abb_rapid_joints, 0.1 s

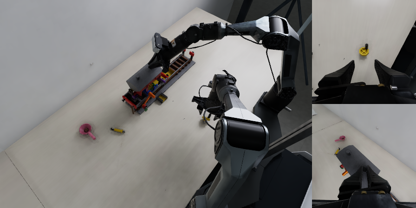R joints 27 120 -97 26 31 -36, 489 -9 185, 51 51 -69, 70 -72 -1, 12. L joints -59 113 -77 -3 58 19, 182 -25 82, 0 -3 -100, -97 -23 1, 56. Camera 103 413 797, 34 -40 -85, -76 -65 0
T_ROB_R: MoveAbsJ [26.5,119.7,-96.5,26.3,31.4,-35.5], vmax, fine, tool0;
T_ROB_R: g_MoveTo 11.5;
T_ROB_L: MoveAbsJ [-58.8,112.6,-76.5,-3.1,58.5,18.6], vmax, fine, tool0;
T_ROB_L: g_MoveTo 55.8;

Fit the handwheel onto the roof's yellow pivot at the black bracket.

T_ROB_R: g_MoveTo 0.0;
T_ROB_L: MoveAbsJ [-58.9,114.6,-74.3,-3.6,52.4,19.5], vmax, fine, tool0;
T_ROB_L: g_MoveTo 56.3;
